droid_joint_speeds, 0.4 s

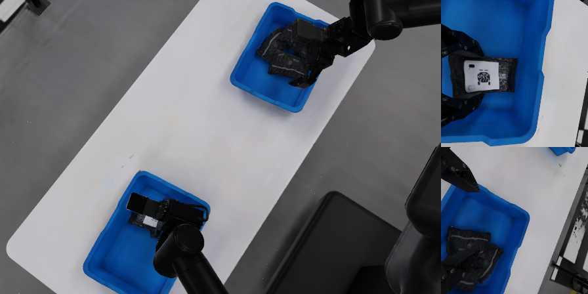R joints -45 -73 63 -108 -74 44 -4, 457 -315 135, 44 25 -86, 50 -86 1, 104. L joints -35 29 -41 -70 91 41 56, 534 243 19, 36 13 -93, 29 -96 -2, 64. Camera 294 275 1298, 16 -23 -96, -83 -56 0

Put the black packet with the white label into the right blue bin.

[0.00, 0.00, 0.00, 0.00, 0.00, 0.00, 0.00, 0.00, 0.00, 0.00, 0.00, 0.00, 0.00, 0.00, 0.00, 0.77]
